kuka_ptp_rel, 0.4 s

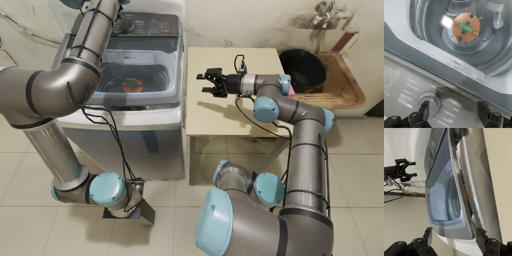R joints 67 -123 131 -91 -19 -193, 379 -43 1036, 33 88 -33, -3 -34 -94, 70. L joints 85 -72 61 -101 -89 -32, 718 370 1094, 36 -1 -93, -42 89 -17, 75. Camera -184 3 1611, 52 -1 -85, 0 -100 2

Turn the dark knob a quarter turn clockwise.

R: PTP_REL {A1 0.00, A2 0.00, A3 0.00, A4 -0.15, A5 0.00, A6 0.09}
R: GRIP(69.7)
L: PTP_REL {A1 -0.75, A2 6.96, A3 -9.73, A4 3.50, A5 0.14, A6 -3.82}
L: GRIP(75.7)
